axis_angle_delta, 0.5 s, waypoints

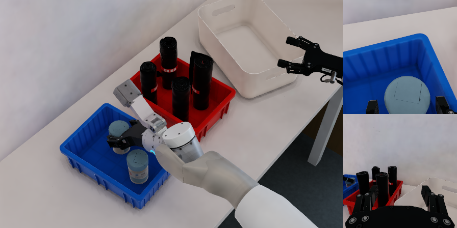R 545 -147 202, 94 34 3, 34 -94 1, 72. L 734 221 88, 80 -8 -60, -10 -99 0, 61. Camera 161 683 1048, 42 -47 -78, -74 -67 0

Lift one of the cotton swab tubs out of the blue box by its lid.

left position: 1.2 -0.1 -1.2; rotation: -0.03 0.99 -0.12 0.2; gripper: 6.0
